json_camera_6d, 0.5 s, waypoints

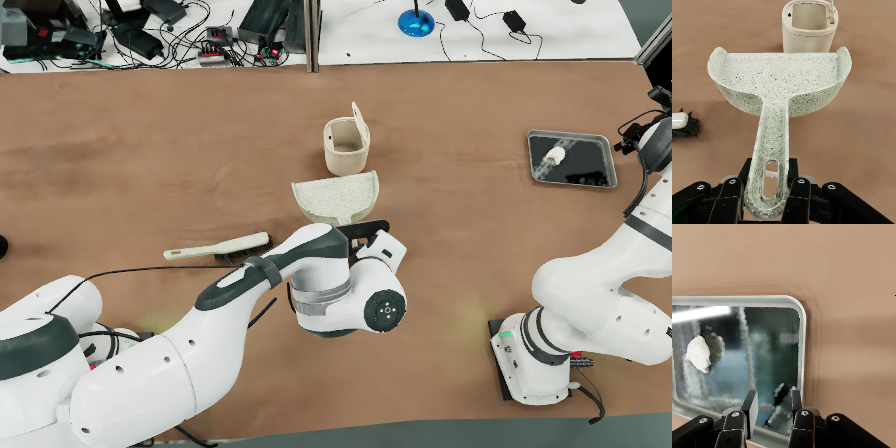R 875 -229 1286, -41 37 83, 91 22 35, 33. L 34 54 974, -11 -24 96, 98 -16 7, 28. Camera 1133, 1 -43 -90
{"right": {"position": [0.875, -0.229, 1.286], "rotation": [0.055, -0.900, 0.432, 0.909, 0.225, 0.352], "gripper": 0.033}, "left": {"position": [0.034, 0.054, 0.974], "rotation": [-0.139, -0.956, -0.258, 0.984, -0.163, 0.073], "gripper": 0.028}}

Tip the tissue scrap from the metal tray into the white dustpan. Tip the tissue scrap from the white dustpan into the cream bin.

{"right": {"position": [0.896, -0.227, 1.298], "rotation": [0.098, -0.900, 0.425, 0.893, 0.268, 0.362], "gripper": 0.034}, "left": {"position": [0.034, 0.054, 0.974], "rotation": [-0.140, -0.956, -0.258, 0.984, -0.164, 0.072], "gripper": 0.000}}
